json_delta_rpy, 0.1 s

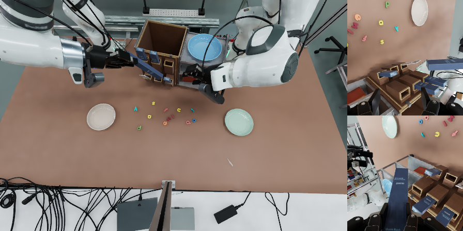R 462 -142 482, -36 72 -59, -19 -68 -71, 33. L 489 92 418, -35 -63 -69, -10 -71 70, 68. Camera 837 26 930, -32 0 -95, -2 100 1

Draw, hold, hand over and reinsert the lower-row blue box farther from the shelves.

{"right": {"position": {"x": 1.3, "y": -3.2, "z": -1.5}, "rotation": {"roll": 3.7, "pitch": -1.3, "yaw": -0.5}, "grip": 0.38}, "left": {"position": {"x": 2.6, "y": -9.0, "z": 1.7}, "rotation": {"roll": -4.0, "pitch": 0.3, "yaw": 1.0}}}
